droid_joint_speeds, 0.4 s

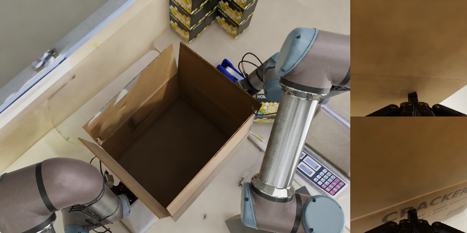R joints 53 -39 115 -138 -59 -313, 481 -336 230, 4 65 -76, 100 -9 -3, 0. L joints 84 -27 125 -165 -147 -101, 335 121 225, -36 -78 -51, -84 4 53, 0. Camera 167 73 1574, 27 -15 -95, -49 -87 0

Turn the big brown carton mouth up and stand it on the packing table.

[0.09, 0.04, -0.13, 0.04, 0.04, 0.09, 1.00, 0.05, -0.03, -0.15, 0.25, 0.02, 0.09, 1.00]
